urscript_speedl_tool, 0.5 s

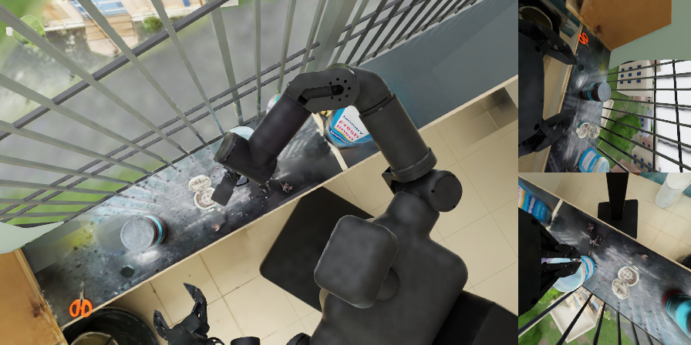R -45 1237 141, 2 100 7, -88 -2 48, 7. L -256 1177 -241, -57 59 58, 73 4 68, 103. Camera 1407, 0 100 9, 100 0 0

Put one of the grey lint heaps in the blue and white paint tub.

speedl(in_tool([-0.088, 0.069, 0.019, -0.02, -0.05, -0.59]), a=5) # right
rq_move(255) # right
speedl(in_tool([0.000, 0.000, 0.000, 0.00, 0.00, 0.00]), a=5) # left
rq_move(0) # left
